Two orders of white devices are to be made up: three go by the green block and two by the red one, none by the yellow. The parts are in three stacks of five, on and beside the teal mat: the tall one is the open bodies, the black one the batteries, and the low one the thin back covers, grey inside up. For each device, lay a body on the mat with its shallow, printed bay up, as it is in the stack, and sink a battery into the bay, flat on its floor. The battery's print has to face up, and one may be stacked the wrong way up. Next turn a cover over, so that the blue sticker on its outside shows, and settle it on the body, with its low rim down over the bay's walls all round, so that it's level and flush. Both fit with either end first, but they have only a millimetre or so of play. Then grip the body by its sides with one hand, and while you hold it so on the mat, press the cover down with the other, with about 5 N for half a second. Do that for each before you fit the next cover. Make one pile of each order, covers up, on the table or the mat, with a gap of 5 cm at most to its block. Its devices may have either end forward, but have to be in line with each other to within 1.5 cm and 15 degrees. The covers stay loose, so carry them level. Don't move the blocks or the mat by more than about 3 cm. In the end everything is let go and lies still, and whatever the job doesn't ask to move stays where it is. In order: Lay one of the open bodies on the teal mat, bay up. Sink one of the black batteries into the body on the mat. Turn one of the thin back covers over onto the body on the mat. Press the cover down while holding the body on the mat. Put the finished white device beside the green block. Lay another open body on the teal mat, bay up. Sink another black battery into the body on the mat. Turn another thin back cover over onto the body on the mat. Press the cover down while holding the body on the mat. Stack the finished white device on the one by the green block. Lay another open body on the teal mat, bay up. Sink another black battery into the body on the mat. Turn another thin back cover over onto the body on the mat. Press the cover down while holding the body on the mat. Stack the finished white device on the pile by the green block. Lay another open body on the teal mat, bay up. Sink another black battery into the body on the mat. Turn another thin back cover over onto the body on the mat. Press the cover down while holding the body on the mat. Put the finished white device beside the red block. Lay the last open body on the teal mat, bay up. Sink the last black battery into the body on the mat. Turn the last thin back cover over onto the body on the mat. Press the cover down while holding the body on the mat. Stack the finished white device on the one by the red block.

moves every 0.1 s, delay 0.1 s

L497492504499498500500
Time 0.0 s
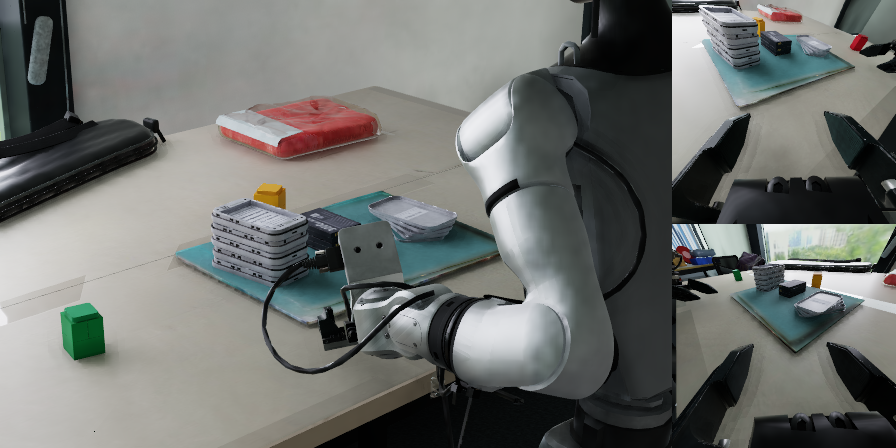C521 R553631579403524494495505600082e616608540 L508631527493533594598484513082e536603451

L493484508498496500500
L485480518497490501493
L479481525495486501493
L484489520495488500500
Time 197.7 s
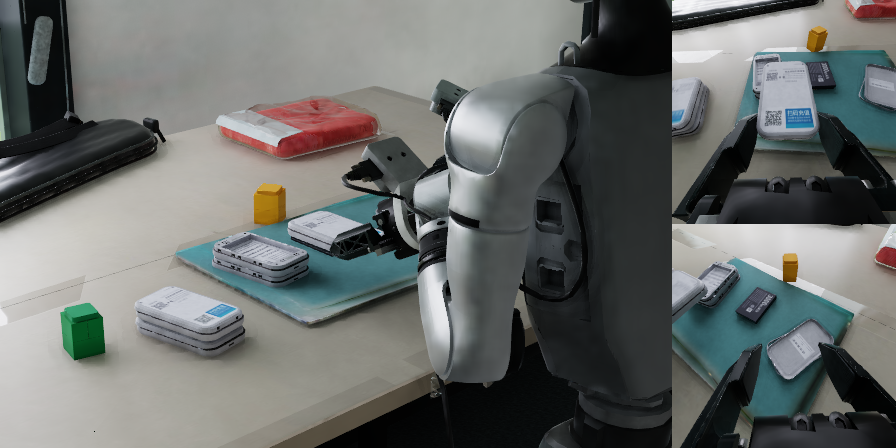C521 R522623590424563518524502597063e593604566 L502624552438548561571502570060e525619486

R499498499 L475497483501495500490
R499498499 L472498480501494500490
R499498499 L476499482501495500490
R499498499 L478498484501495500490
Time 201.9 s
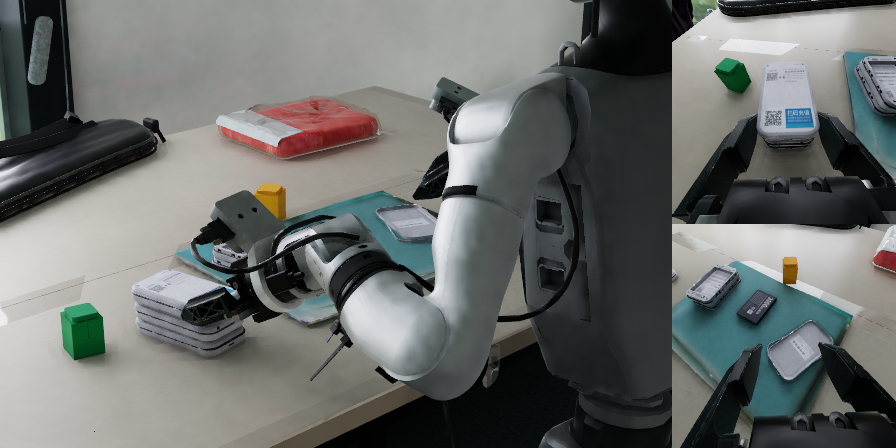C521 R522623590423562518524502597063e593604566 L466629524429548551558500581059e515607460

L500503499
L500502498
L500501498499500500514
L500501498499500500514
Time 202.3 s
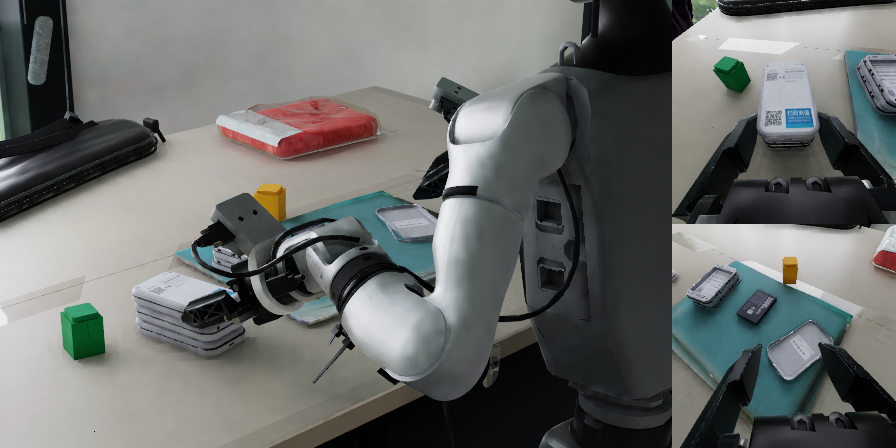C521 R522623590423562518524502597063e593604566 L466629524429548551558500581061e515607460

L500502498499500500510
L500502498
L499501498
hold
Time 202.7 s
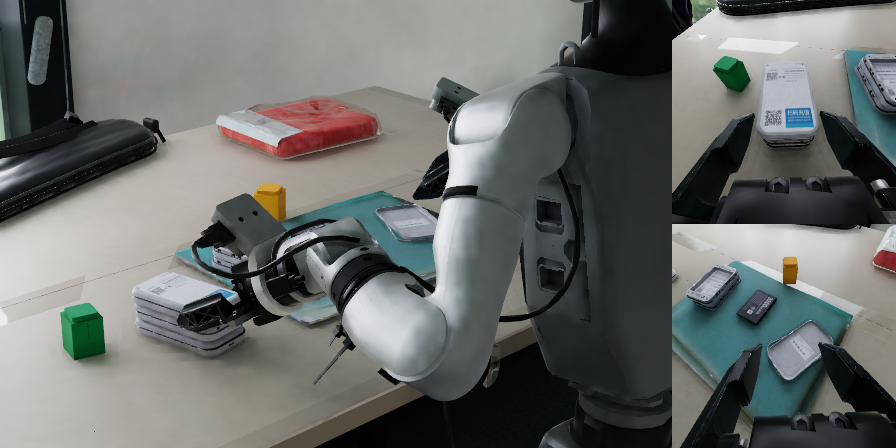C521 R522623590423562518524502597063e593604566 L466630524429548551559500581072e515607460

hold
L499497499
L500494500
L502485500
L505478500
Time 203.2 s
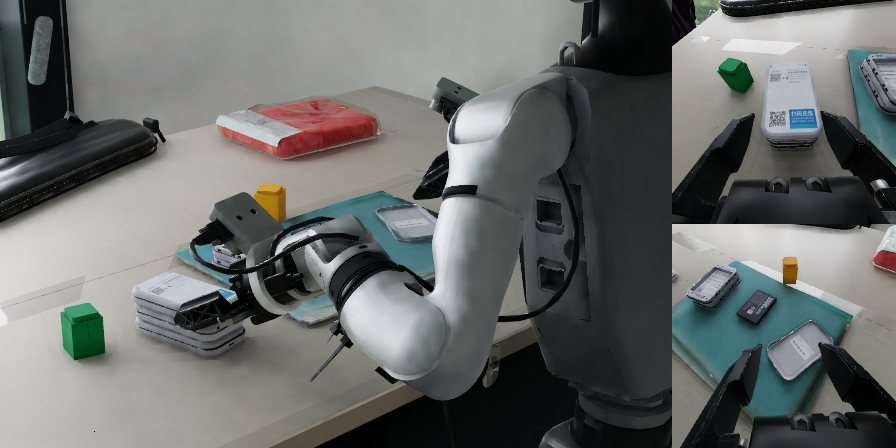C521 R522623590423562518524502597063e593604566 L465628523428548550558502581072e515607460

L504483500
L503492501
L502498501
L501499501
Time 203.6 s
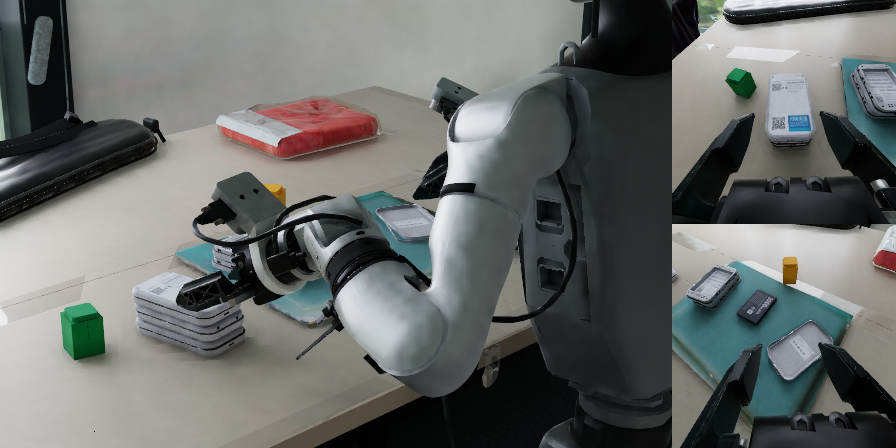C521 R522623590423562518524502597063e593604566 L466624523428548550558501581072e514606460

L501499501
hold
hold
hold
hold
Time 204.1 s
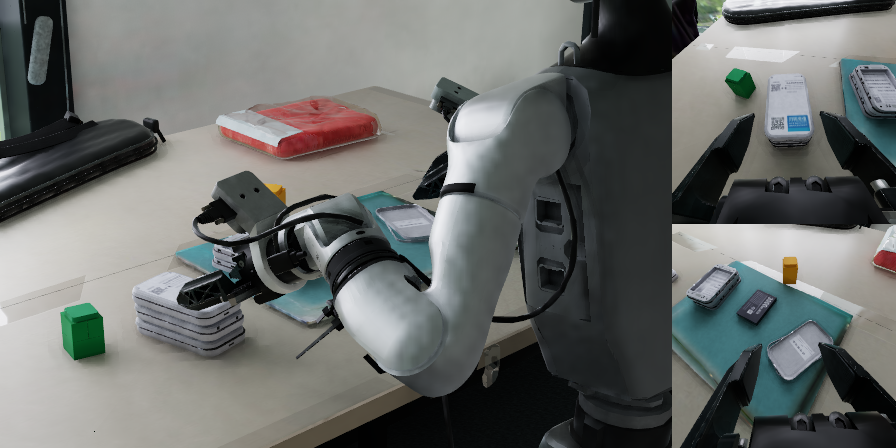C521 R522623590423562518524502597063e593604566 L466624523429548551558501581072e513606460

hold
L502491505
L503483510500500499500
L507485523499502498500
L510494532498502497500
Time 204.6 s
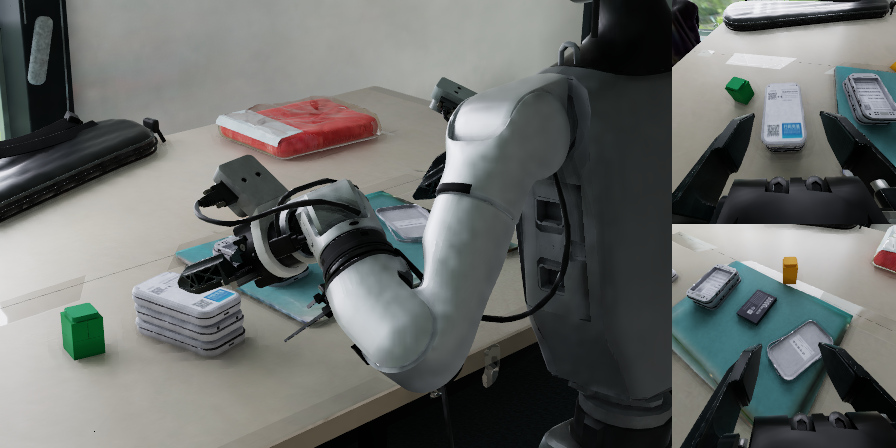C521 R522623590423562518524502597063e593604566 L466619526428547551558500581072e511607463

L511502531497502496500
L512508531496502495500
L512509534496502495500
L513508537496503496500
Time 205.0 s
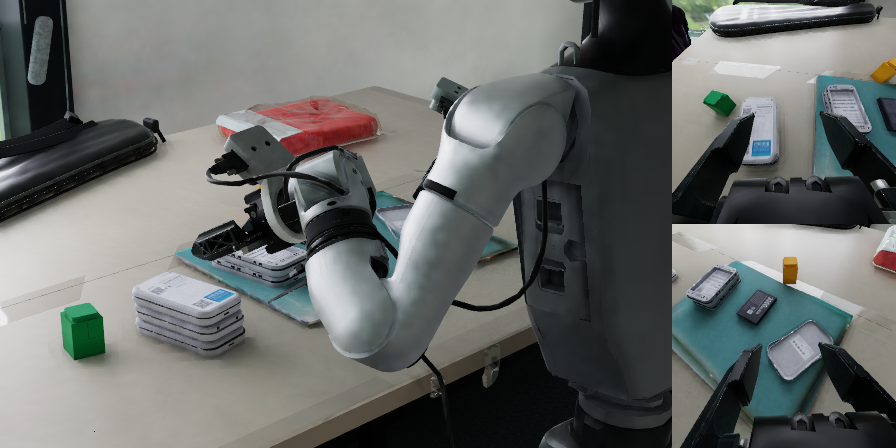C521 R522623590423562518524502597063e593604566 L468617536430549552560500580072e505609474

L513508537495503496500
L513507538495503496500
L513507538496503496500
L509507523497502498500
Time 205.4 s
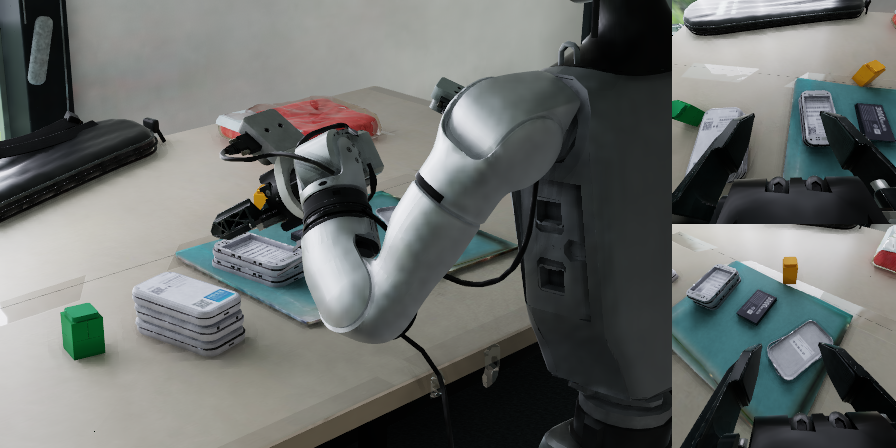C521 R522623590423562518524502597063e593604566 L473617552434553553562499578072e503610489

L507508519497501499500
L505506520
L506506523499501500500
L505506519499501500500
